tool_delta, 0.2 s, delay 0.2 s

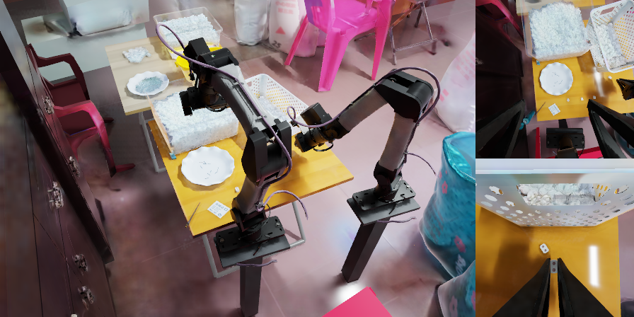R 219 950 988, -36 77 53, 83 1 56, 9. L -96 672 845, -16 88 45, 95 1 31, 90. Camera 991, 0 72 69, 100 1 0

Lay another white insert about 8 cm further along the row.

R488475465493479509497 L500500500
